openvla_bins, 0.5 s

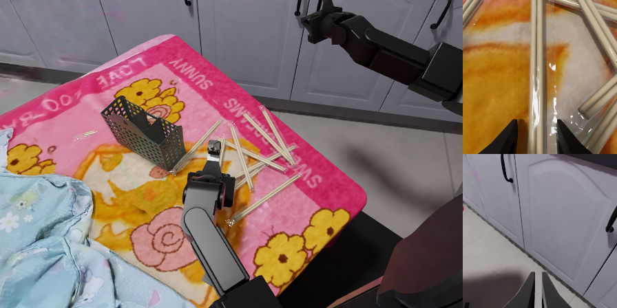R 205 -372 974, -50 -44 75, 84 -44 31, 5. L -38 69 833, 8 -8 99, 99 12 -7, 29. Camera 739, 0 -57 -82

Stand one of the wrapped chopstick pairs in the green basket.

128 128 128 128 128 128 13 129 129 131 129 128 127 51
